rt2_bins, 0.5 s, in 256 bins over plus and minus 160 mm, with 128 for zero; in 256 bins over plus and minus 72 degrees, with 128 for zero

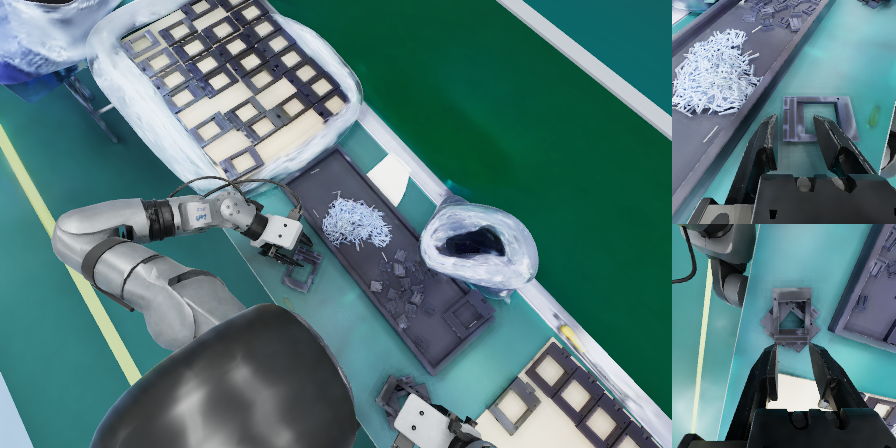R 141 -167 70, -8 25 -96, 95 32 0, 33. L 149 175 16, 39 -66 -65, -86 -51 1, 39. Camera 107 16 663, 19 25 -95, 80 -61 0

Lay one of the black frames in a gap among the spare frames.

0 128 128 128 128 128 128 149 128 128 126 128 128 128 217
